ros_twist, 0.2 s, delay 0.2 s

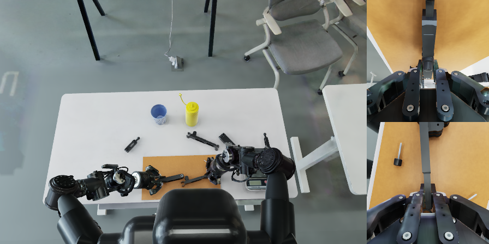R 306 -108 26, -10 32 -94, 97 24 -2, 12. L 284 102 36, 15 -66 -74, 97 22 0, 20. Camera 34 -2 1272, 41 1 -91, 0 -100 -1

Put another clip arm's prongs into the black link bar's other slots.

right_twist: {linear: {x: 0.006, y: 0.022, z: 0.000}, angular: {x: 0.00, y: 0.00, z: 0.00}}
right_gripper: {position: 0.000}
left_twist: {linear: {x: 0.000, y: 0.000, z: 0.000}, angular: {x: 0.00, y: 0.00, z: 0.00}}
left_gripper: {position: 0.007}
